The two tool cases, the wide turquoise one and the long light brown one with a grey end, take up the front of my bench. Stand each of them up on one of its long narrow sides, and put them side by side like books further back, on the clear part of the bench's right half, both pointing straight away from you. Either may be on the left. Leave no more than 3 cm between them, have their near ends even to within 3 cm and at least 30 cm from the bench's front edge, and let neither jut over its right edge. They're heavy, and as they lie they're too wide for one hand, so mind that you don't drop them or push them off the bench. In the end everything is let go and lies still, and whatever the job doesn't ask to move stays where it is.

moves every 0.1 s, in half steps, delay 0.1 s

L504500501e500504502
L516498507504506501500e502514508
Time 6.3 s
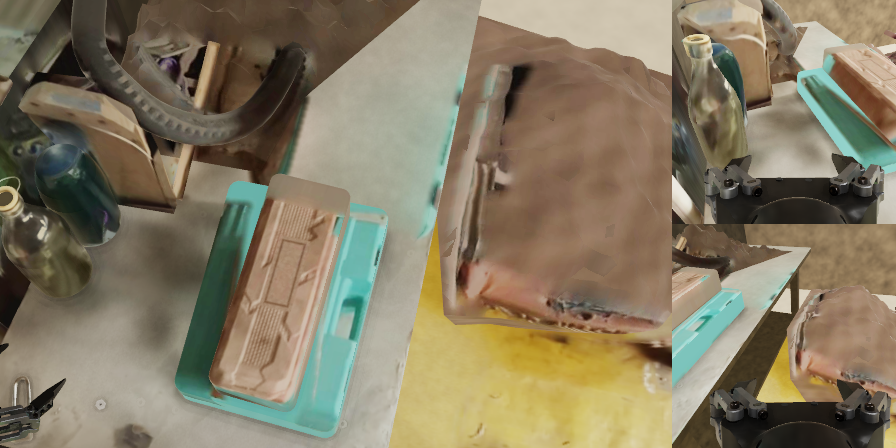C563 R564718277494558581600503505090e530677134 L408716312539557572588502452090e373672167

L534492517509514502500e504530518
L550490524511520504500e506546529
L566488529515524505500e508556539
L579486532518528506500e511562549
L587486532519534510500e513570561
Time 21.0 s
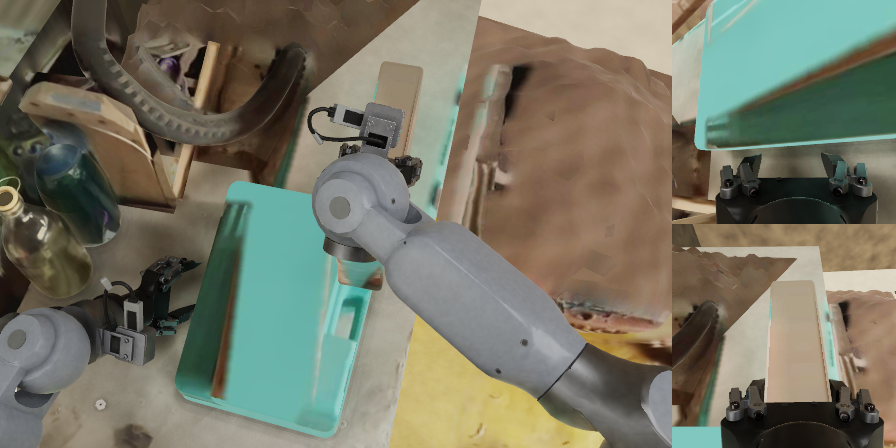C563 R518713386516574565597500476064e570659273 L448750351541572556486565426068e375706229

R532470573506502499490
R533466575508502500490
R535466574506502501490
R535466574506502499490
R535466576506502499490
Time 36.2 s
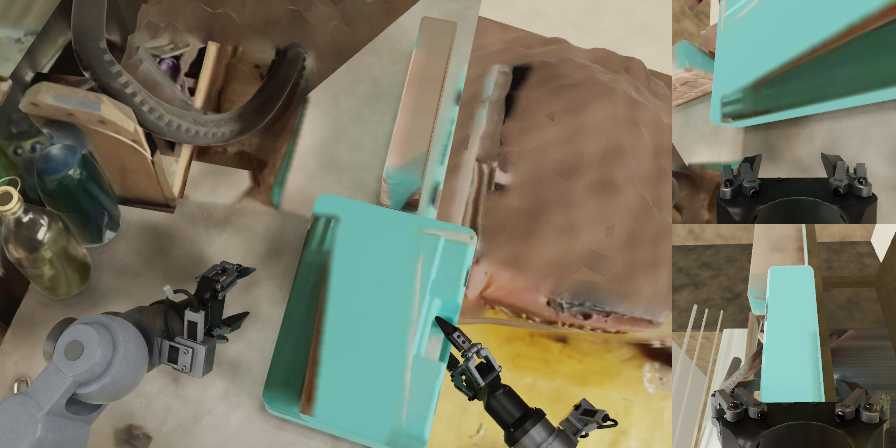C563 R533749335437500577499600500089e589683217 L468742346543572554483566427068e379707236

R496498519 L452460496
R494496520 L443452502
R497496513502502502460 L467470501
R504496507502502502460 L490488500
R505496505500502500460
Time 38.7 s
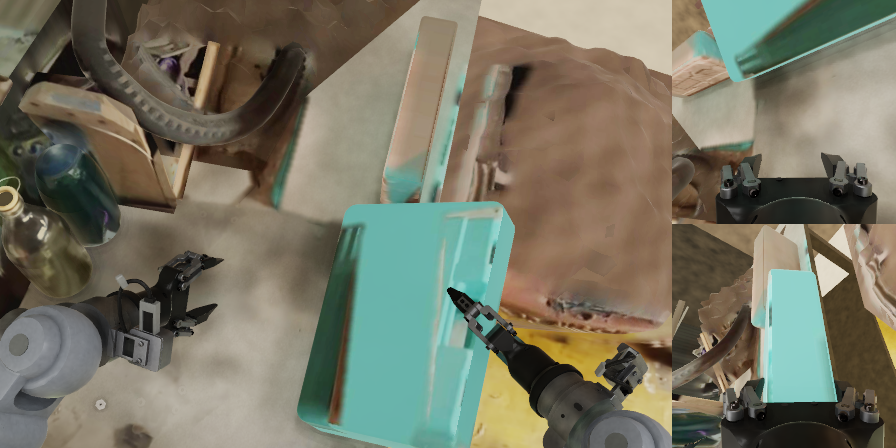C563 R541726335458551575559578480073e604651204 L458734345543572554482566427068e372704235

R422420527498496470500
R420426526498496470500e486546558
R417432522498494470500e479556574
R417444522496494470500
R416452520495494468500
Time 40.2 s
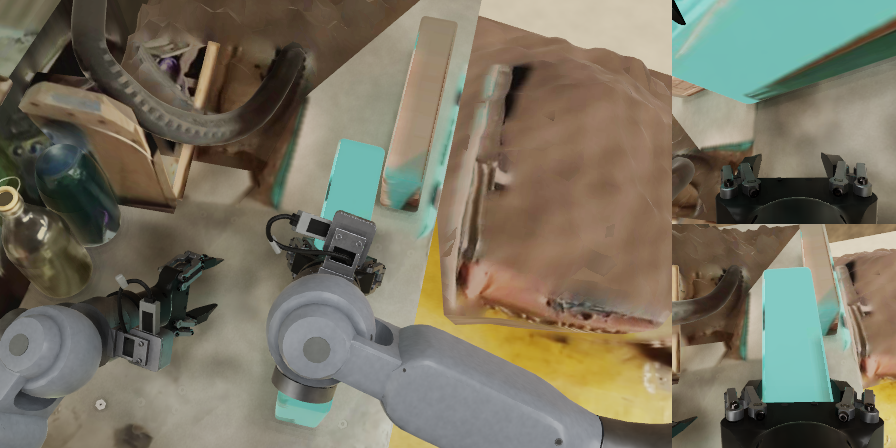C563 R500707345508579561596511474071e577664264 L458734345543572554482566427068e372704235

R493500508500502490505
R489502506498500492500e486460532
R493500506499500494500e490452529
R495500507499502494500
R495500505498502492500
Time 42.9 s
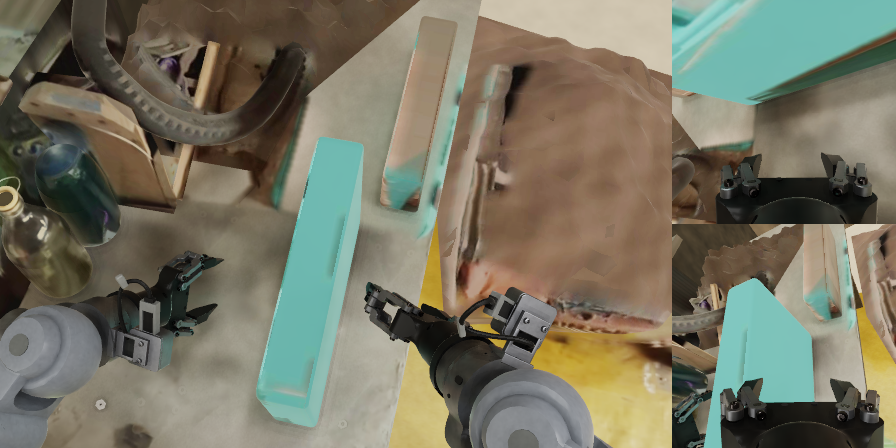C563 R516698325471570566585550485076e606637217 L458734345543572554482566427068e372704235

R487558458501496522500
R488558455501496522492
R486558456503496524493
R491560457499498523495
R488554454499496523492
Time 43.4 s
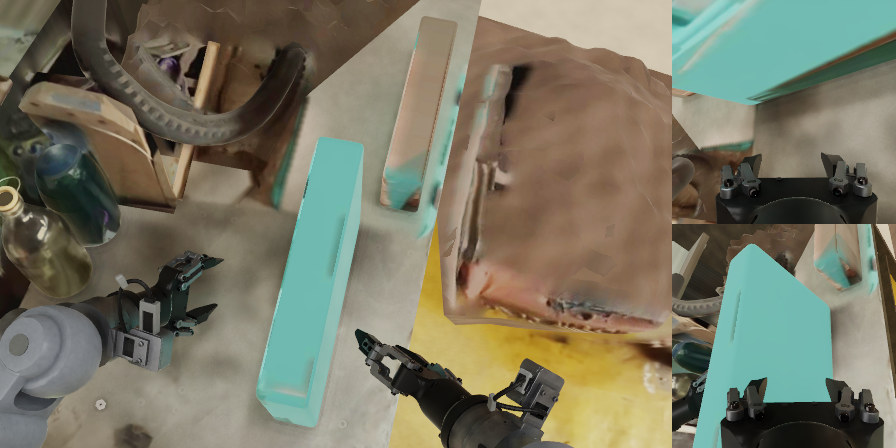C563 R511711315453558566573568492066e607637205 L458734345543572554482566427068e372704235

R487552450503496524493
R489552451501498522500
R487550450499496523493
R484546446501496524493
R487548448500496520495e496524493
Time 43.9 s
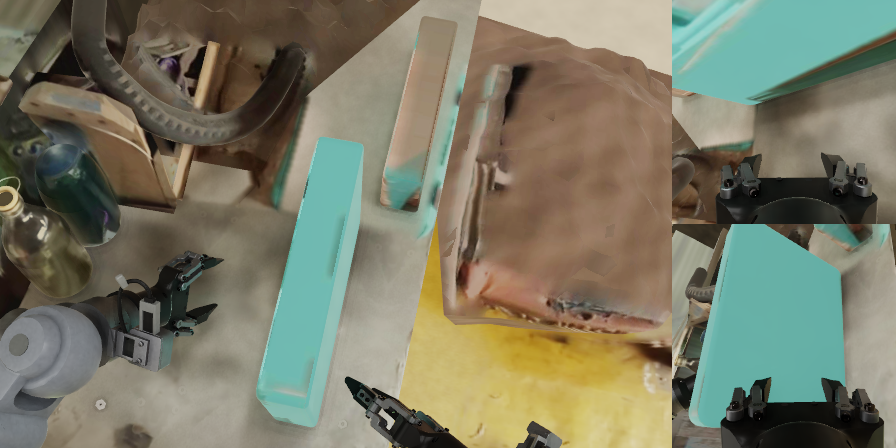C563 R506721304438544566556583497056e606639201 L458734345543572554482566427068e372704235

R485548448500496520492e495532497
R483544448503496524493
R485544450503496522495
R470546466500496520500
R453542482503496522500
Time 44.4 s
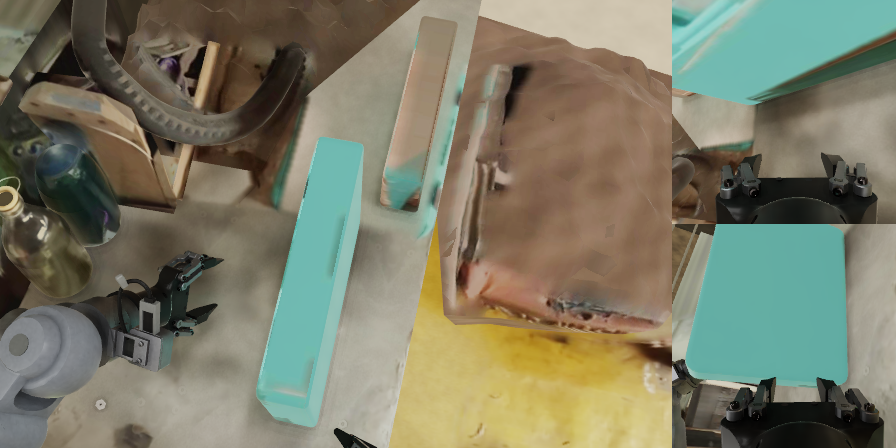C563 R500731291428527564537593502047e605647203 L458734345543572554482566427068e372704235

R452536486502496520500
R465528497500498508500
R470518511
R472508514
R478504511
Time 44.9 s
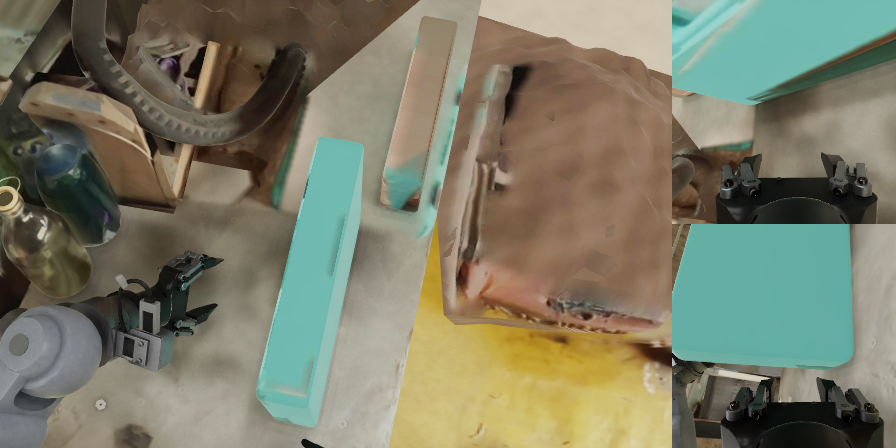C563 R490737290424519562527596504047e602660210 L458734345543572554482566427068e372704235

R484504510
R486504509e493516497
R490504508e495514495
R491502506
R489502506
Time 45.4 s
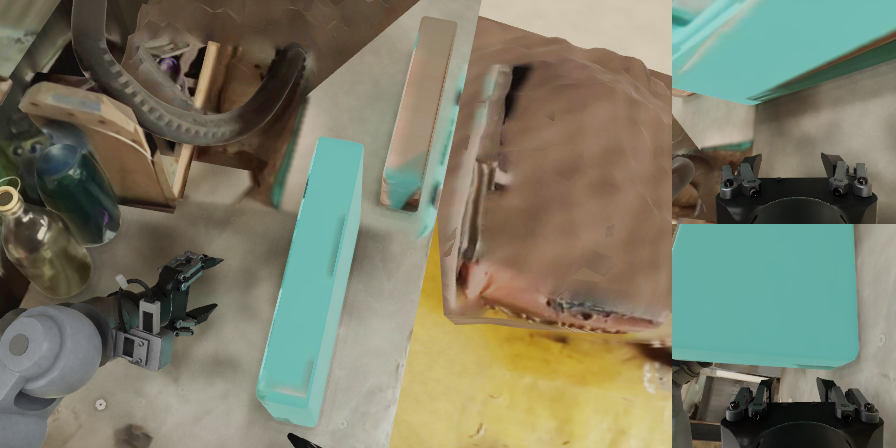C563 R486738292424519563527596504047e600664211 L458734345543572554482566427068e372704235

R489502506
R491502506
R497500505
hold
hold
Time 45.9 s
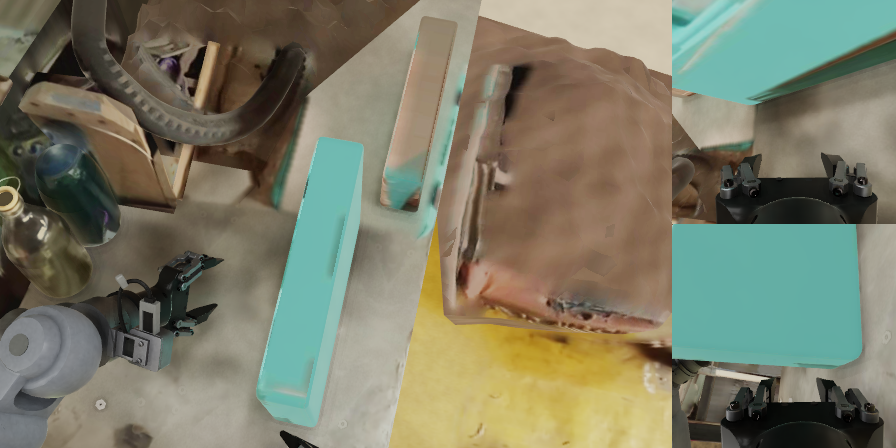C563 R483738293424519562527596504047e600665213 L458734345543572554482566427068e372704235

hold
R502500508
R502500510
R504500518
R505500523
R507498533
R509496541
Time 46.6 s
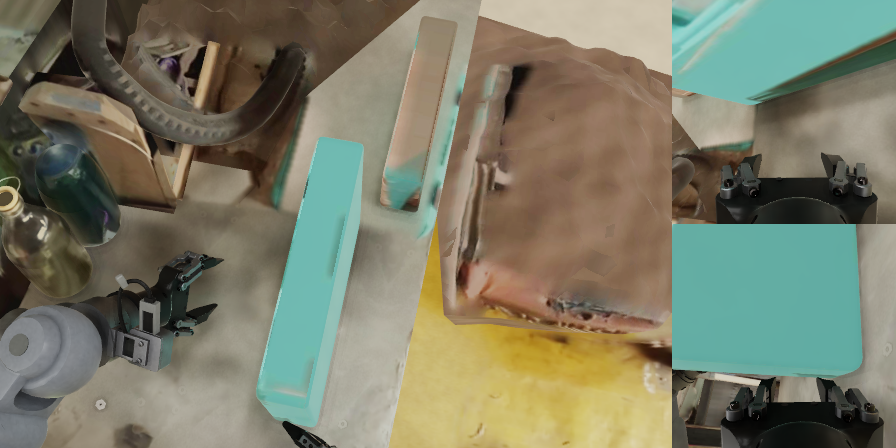C563 R484739296424519562527596504047e599666214 L458734345543572554482566427068e372704235

R510494555500504500500
R518488576502508500500
R522486581504508499500
R518484576506508499500e491514508
R513486571504508499500e491518506
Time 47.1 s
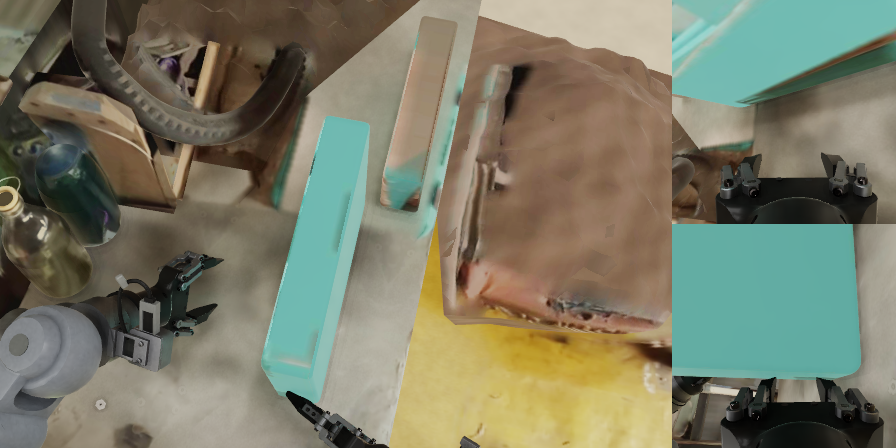C563 R485739307425520563527596501046e598667218 L458734345543572554482566427068e372704235

R515486568504508499500
R517486568504506501500
R519486570504506501500
R522486573504508499500
R522486571504508499500
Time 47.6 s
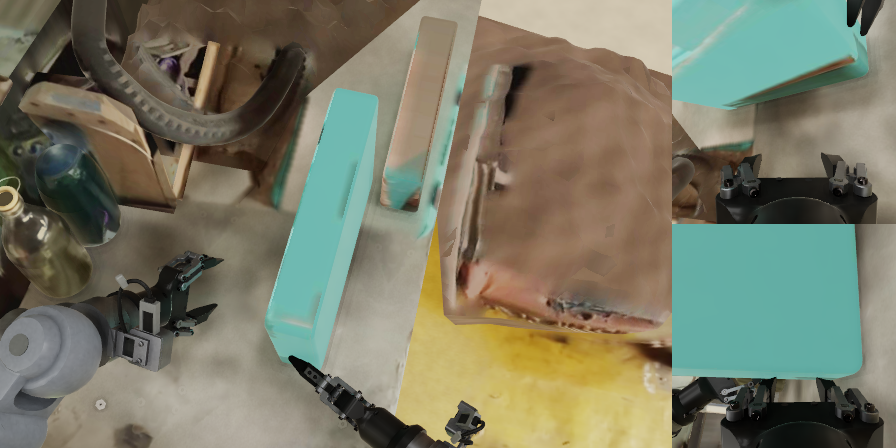C563 R486739320426520565527596500046e595671222 L458734345543572554482566427068e372704235

R522484571504506499500
R521484569504506499500
R524484573506506499500e488516513
R524484573506506501500e488518511
R525484570504506501500
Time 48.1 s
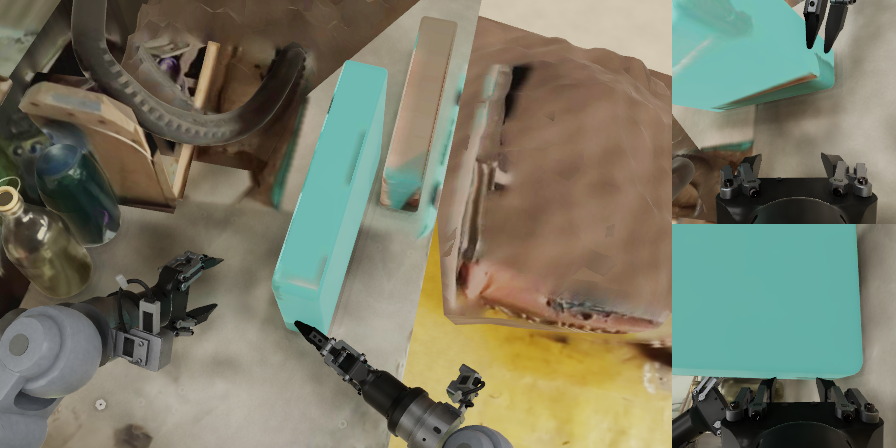C563 R488738332427520566527596501046e593674227 L458734345543572554482566427068e372704235

R527486566504506499500
R529484569504506499500
R530484571504506499500
R532482573504506499500
R532482571504506501500
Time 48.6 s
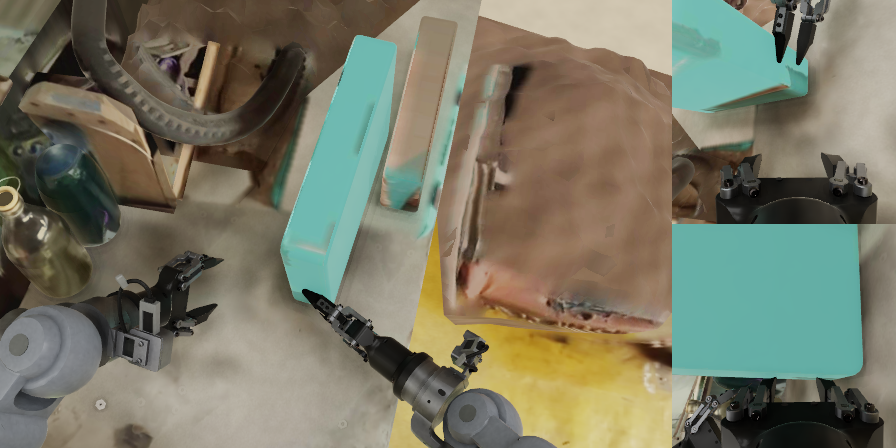C563 R490738342428521566527596500046e590676231 L458734345543572554482566427068e372704235

R532482571504506501500e485514516
R531482569504506499500e485514516
R533482569504506499500
R533482567504506501500
R536482570504506501500
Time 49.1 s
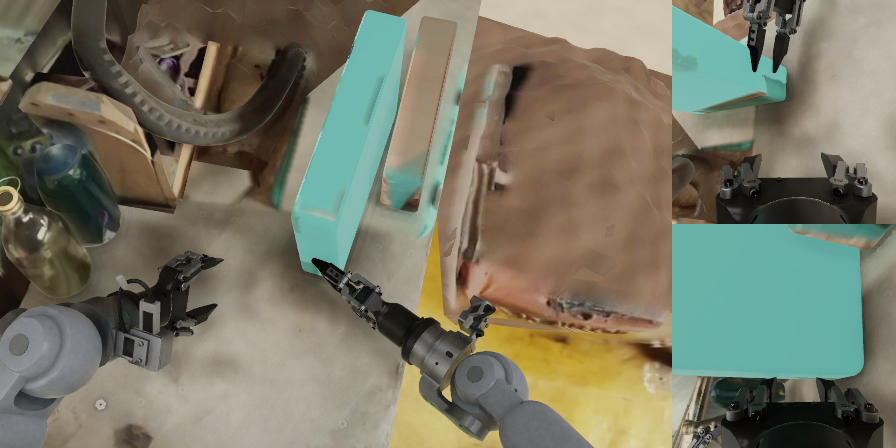C563 R493738354428521566528596500046e587678236 L458734345543572554482566427068e372704235

R538480570504504501500
R538480570504504499500
R538480570504506499500
R538480570504506501500e479508527
R537480568504504501500e477508527
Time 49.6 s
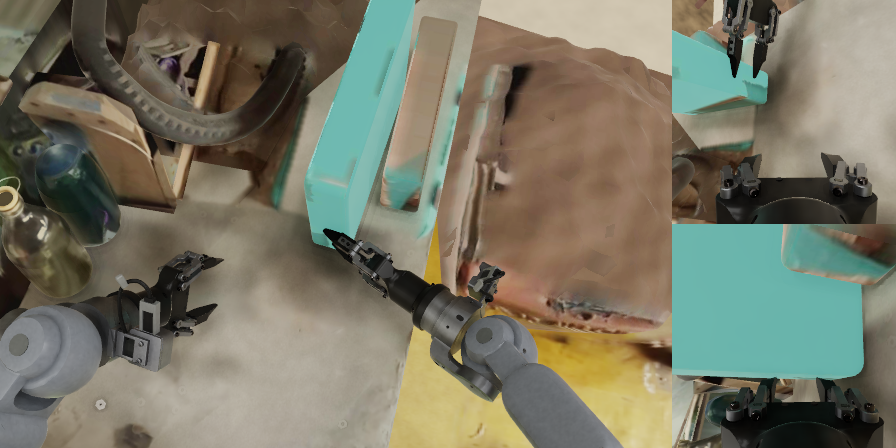C563 R497738366427521565528596500046e583679244 L458734345543572554482566427068e372704235

R539480567504504501500
R539480567
R542480569504504499500
R538480563
R533482548504504501500
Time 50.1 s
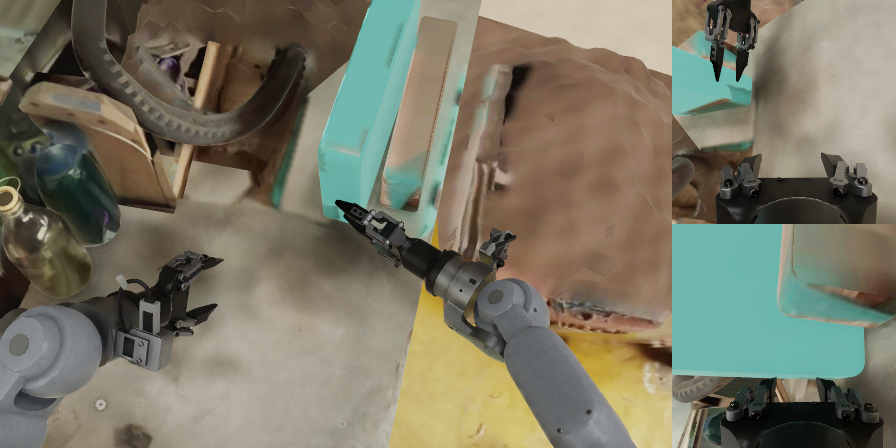C563 R502737378426521564528596501046e577680251 L458734345543572554482566427068e372704235

R526484537
R524486536
R525486538
R524484534
R520484528e494482522
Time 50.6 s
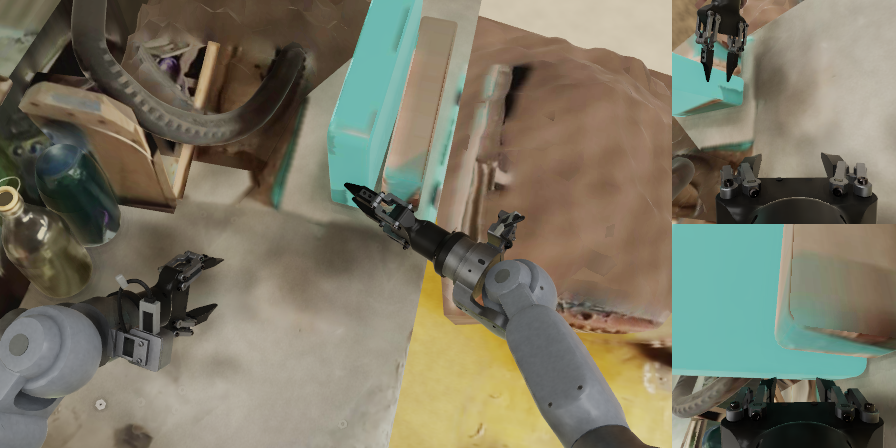C563 R505737384426520564527596501046e572679257 L458734345543572554482566427068e372704235

R520486524e496480521
R520486526504502499500
R520486526
R520486526
R519486522
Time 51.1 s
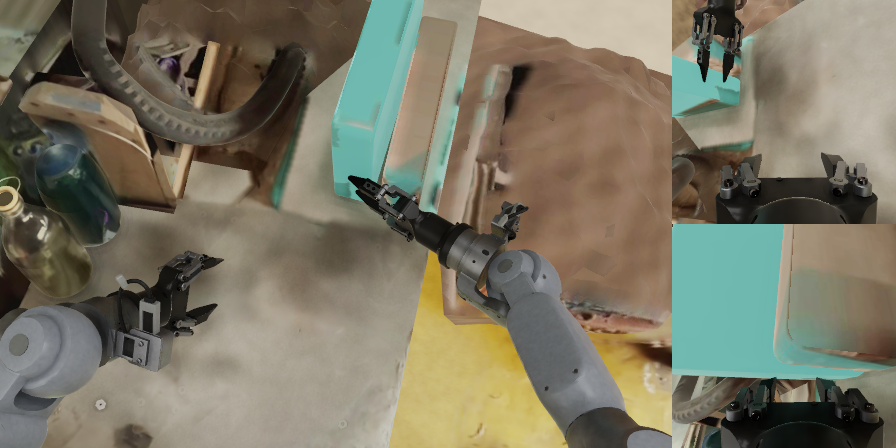C563 R506737387426520564527596501046e571677261 L458734345543572554482566427068e372704235

R516486517
R513486514
R513486514
R513486514
R513486514
R513486514
R513486514
R513486514
R511482483
R510478453
R502486453
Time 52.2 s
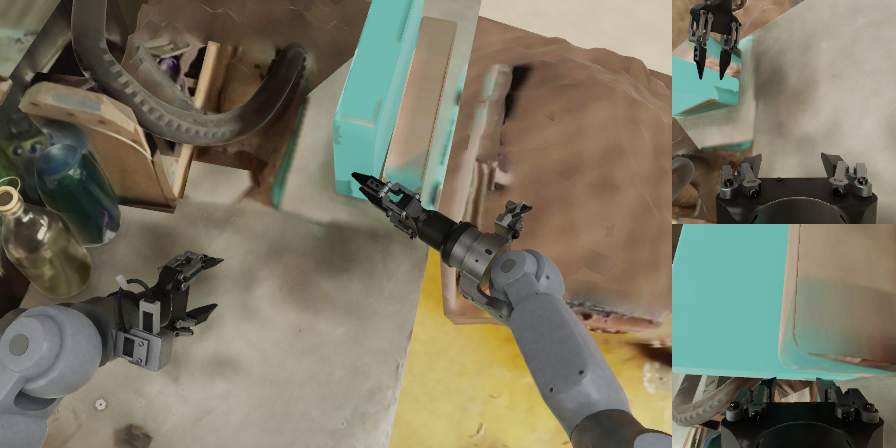C563 R510734384428519566528596502046e574676258 L458734345543572554482566427068e372704235

R495484448
R506470443
R515478458
R510476461
R514472460
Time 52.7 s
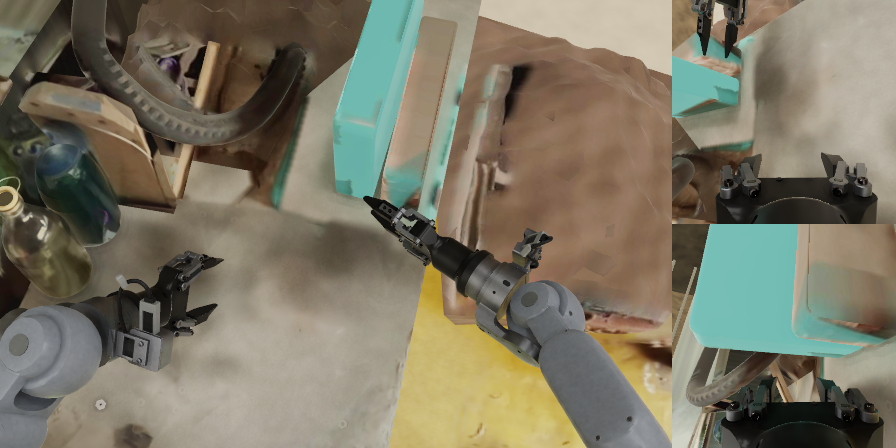C563 R511730374427519566527596502046e585673247 L458734345543572554482566427068e372704235

R524474462
R509484477
R504486483
R508486482e516480488
R515486483e518478488
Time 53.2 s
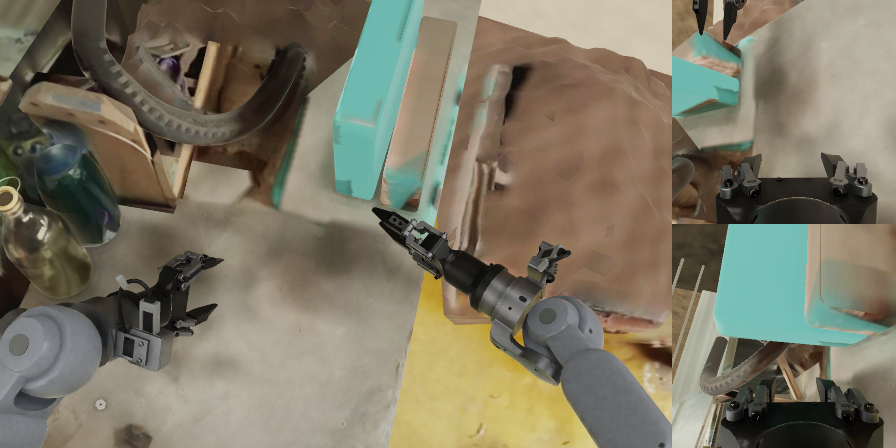C563 R515726367427519566527596502046e590670241 L458734345543572554482566427068e372704235

R506490482
R503492487
R504494489
R506494489
R506494490
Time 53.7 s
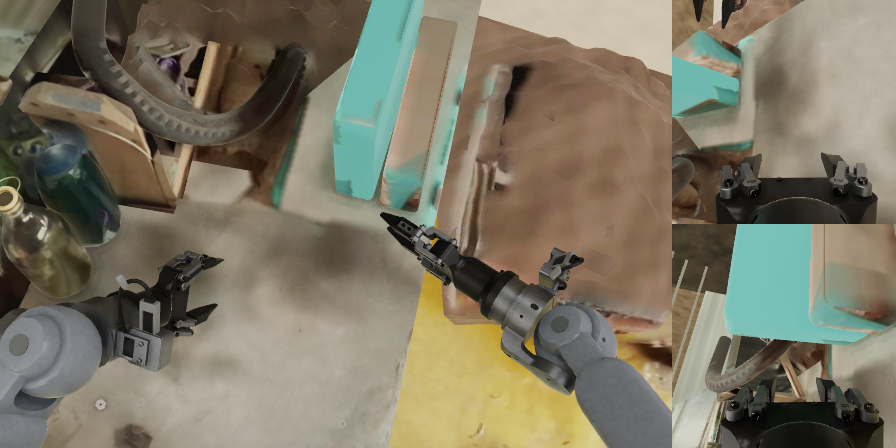C563 R517723363427519566527596503046e593666238 L458734345543572554482566427068e372704235

R504494491
R502496491
R501498494
hold
hold
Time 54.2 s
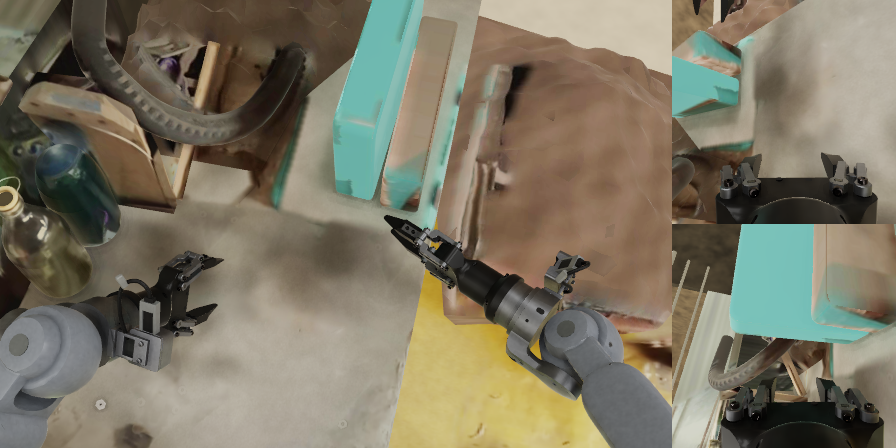C563 R518722362427519565527596503046e594665236 L458734345543572554482566427068e372704235

hold
hold
hold
hold
hold
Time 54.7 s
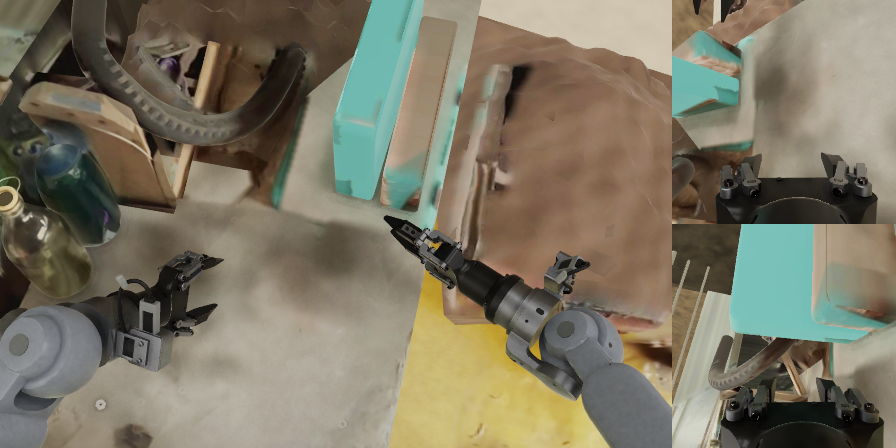C563 R518722362427519565527596503046e594665236 L458734345543572554482566427068e372704235

hold
hold
hold
hold
hold
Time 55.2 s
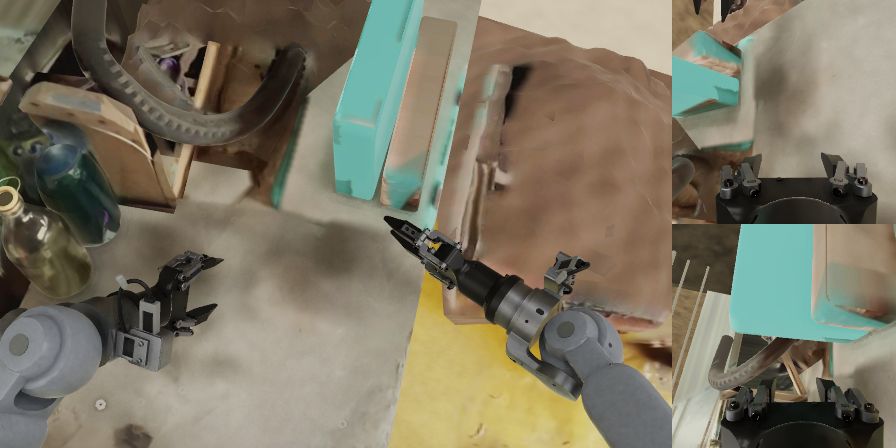C563 R518722362427519565527596503046e594665236 L458734345543572554482566427068e372704235

hold
hold
hold
hold
hold
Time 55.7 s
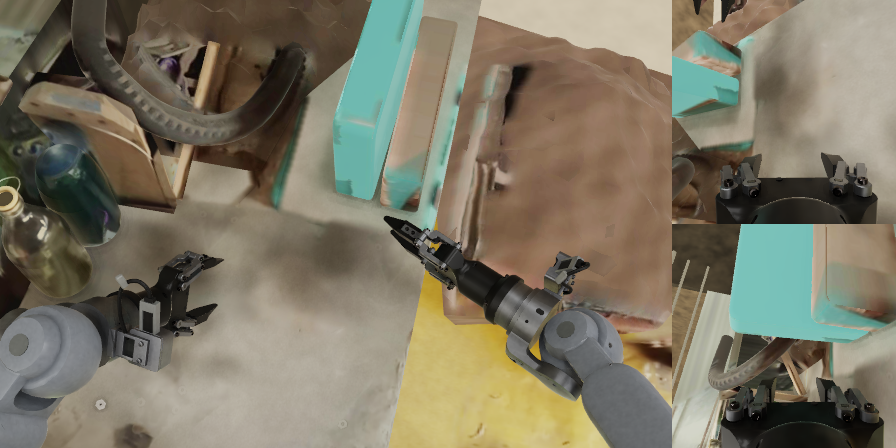C563 R518722362427519565527596503046e594665236 L458734345543572554482566427068e372704235

done
